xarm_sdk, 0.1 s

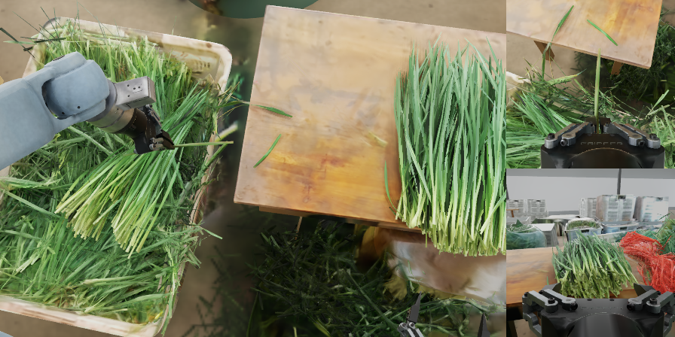R 423 -200 127, 95 17 -24, 17 -98 -2, 104. L 455 367 55, 23 -30 -93, -81 -59 -1, 6. Camera 141 14 1169, 30 16 -94, 49 -87 0
right.set_servo_cartesian([423.3, -200.5, 127.3, -176.4, -75.8, 6.5])
right.set_gripper_position(850)
left.set_servo_cartesian([455.0, 366.9, 54.7, -179.6, -21.9, -53.8])
left.set_gripper_position(50)

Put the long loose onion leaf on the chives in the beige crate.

left.set_servo_cartesian([436.8, 395.3, 50.6, -180.0, -21.6, -47.7])
left.set_gripper_position(0)
